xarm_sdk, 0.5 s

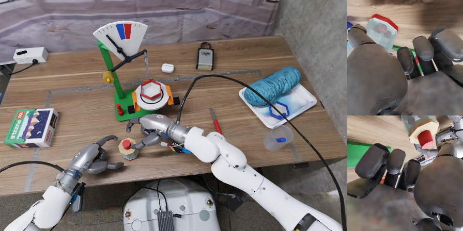R 407 101 122, -14 68 -72, -98 -20 0, 49, tips -49 -136 238, -47 -197 238, -14 -136 142, 7 -136 145, 23 -142 130. L 392 175 42, 16 -73 -67, 98 22 0, 90, tips -48 115 232, -50 222 232, -12 139 144, 10 141 147, 28 145 133. Camera 98 -4 788, 50 -7 -86, -13 -99 0
right.set_servo_cartesian([406.9, 100.5, 122.3, 180.0, 43.9, -78.6])
right.set_gripper_position(442)
right.move_thumb(-49.1, -135.6, 237.6)
right.move_index(-47.4, -197.5, 238.3)
right.move_middle(-14.3, -136.1, 142.1)
right.move_ring(7.4, -135.8, 145.2)
right.move_little(23.1, -141.5, 129.8)
left.set_servo_cartesian([391.7, 174.9, 41.7, -179.9, 48.0, 102.6])
left.set_gripper_position(805)
left.move_thumb(-48.0, 114.7, 231.6)
left.move_index(-49.8, 222.0, 232.1)
left.move_middle(-12.2, 138.8, 144.4)
left.move_ring(10.1, 140.6, 147.0)
left.move_little(28.4, 144.6, 133.1)

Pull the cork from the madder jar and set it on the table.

right.set_servo_cartesian([407.1, 100.7, 122.4, 179.9, 43.9, -78.8])
right.set_gripper_position(434)
right.move_middle(-14.3, -136.2, 141.9)
right.move_little(23.1, -141.6, 129.7)
left.set_servo_cartesian([396.7, 150.8, 34.6, -179.7, 48.2, 103.1])
left.set_gripper_position(796)
left.move_thumb(-48.2, 114.2, 231.5)
left.move_index(-49.6, 221.4, 232.2)
left.move_ring(10.1, 140.6, 146.9)
